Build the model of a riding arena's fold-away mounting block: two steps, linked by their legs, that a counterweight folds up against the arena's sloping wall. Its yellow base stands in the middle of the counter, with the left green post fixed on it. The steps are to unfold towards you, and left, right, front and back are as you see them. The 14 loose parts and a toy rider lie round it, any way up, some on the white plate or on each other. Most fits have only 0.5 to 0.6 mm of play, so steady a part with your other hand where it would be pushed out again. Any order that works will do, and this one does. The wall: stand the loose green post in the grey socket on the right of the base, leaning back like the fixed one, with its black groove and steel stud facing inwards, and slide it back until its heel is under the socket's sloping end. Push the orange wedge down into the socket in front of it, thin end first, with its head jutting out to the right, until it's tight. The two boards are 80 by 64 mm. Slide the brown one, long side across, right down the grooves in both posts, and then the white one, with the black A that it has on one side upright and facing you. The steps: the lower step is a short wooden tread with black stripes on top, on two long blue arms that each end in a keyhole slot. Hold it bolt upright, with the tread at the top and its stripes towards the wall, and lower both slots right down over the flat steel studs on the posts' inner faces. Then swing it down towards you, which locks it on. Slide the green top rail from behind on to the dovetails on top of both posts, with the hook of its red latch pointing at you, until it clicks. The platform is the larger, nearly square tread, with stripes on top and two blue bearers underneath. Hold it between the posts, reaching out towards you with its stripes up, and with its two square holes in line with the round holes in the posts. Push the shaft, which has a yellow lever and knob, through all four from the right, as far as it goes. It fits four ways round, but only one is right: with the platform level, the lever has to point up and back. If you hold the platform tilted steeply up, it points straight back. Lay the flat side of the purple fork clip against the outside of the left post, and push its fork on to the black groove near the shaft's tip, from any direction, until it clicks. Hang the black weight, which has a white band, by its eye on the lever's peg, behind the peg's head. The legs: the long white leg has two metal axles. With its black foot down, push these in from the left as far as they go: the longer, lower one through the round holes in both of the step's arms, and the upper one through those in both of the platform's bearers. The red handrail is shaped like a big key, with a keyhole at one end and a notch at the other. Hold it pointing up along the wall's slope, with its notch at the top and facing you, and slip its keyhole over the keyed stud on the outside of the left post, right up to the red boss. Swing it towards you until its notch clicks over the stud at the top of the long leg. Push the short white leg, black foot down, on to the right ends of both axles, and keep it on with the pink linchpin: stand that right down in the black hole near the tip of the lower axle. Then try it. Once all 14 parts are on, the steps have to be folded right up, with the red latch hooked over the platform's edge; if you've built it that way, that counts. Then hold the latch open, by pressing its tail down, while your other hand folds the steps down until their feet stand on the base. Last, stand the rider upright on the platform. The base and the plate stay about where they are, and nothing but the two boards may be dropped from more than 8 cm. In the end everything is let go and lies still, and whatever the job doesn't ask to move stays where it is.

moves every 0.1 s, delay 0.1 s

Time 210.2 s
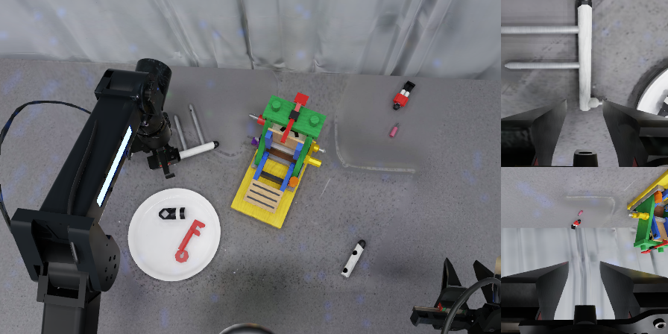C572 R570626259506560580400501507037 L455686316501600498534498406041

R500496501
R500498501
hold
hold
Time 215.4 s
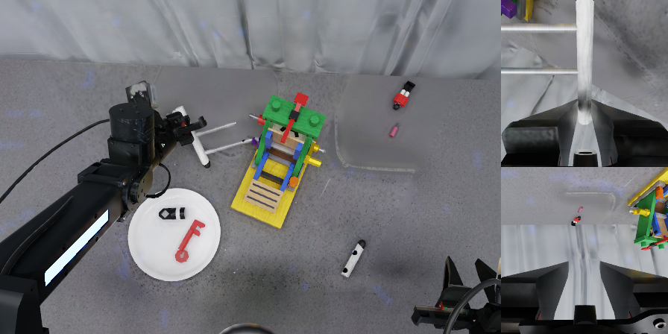C572 R570626259506559581400501507037 L469666327528562573409541501015

L510486493532523520490
L509486492530520519490
L509487492526516516490
L510492491521513513490
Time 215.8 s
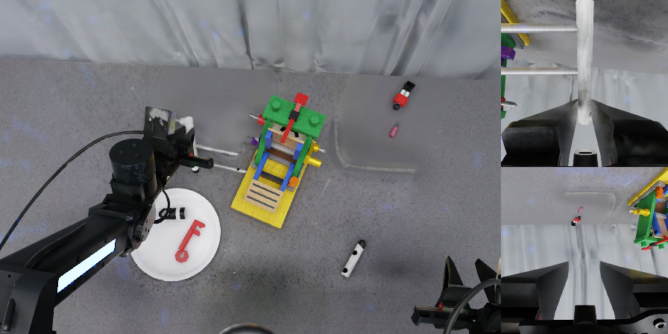C572 R570626259506559581400501507037 L471667321534546582406510533015

L514494493514509508490
L518495495510506503490
L513493499507504500490
L506491501505502500490
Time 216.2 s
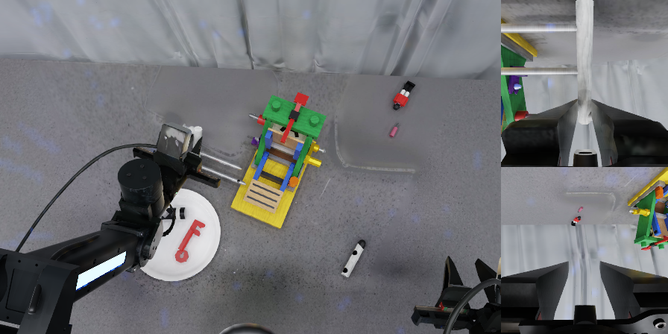C572 R570626259506559581400501507037 L476668319536541583408502539015

L502491501503501499490
L502492502503501499490
L503492501503502499490
L503491501503502499490
L502492502503501499490
L502493502
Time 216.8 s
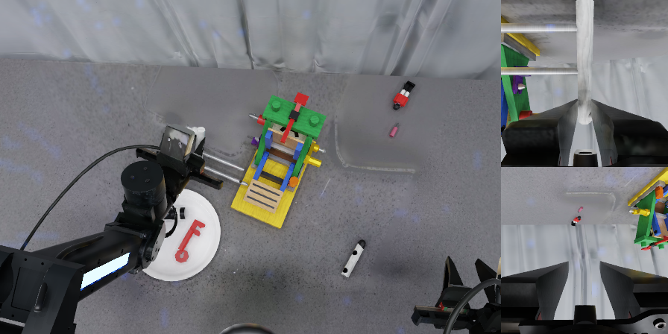C572 R570626259506559581400501507037 L476668319537541584408501540015

L501494501
L501496501
L501498500
hold
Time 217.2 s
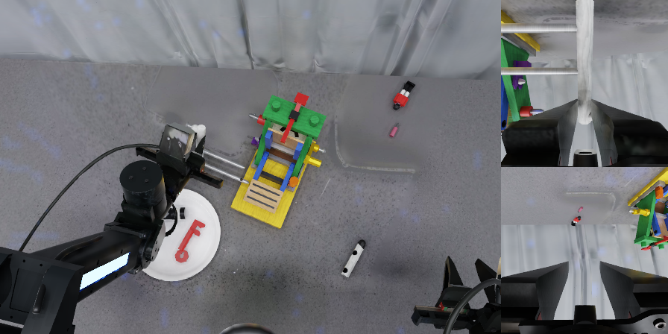C572 R570626259506559581400501507037 L476666319537539584408501540015

hold
L500500499502501500490
L501501498503501499490
L503501497
L505503497
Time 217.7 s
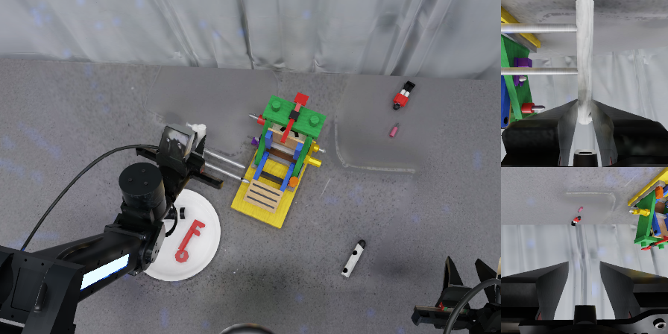C572 R570626259506559581400501507037 L476665319538536585409500541015

L506503497
L506503497
L504504497
L504503497
